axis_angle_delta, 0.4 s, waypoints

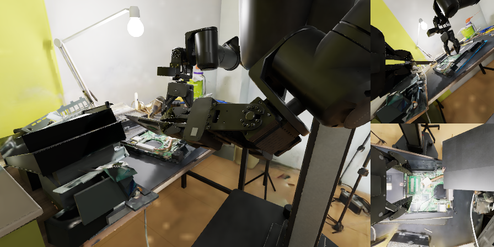R 280 127 55, -1 21 -98, 99 11 1, 76. L 130 376 187, 94 -23 -26, -6 61 -79, 2. Camera -164 714 361, 53 -76 -37, -82 -57 0

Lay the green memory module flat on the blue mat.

right position: -0.2 -0.1 -1.6; rotation: -0.28 0.69 -0.67 0.4; gripper: 7.5
left position: 0.0 0.0 0.0; rotation: -0.04 -1.00 -0.07 0.1; gripper: 0.0
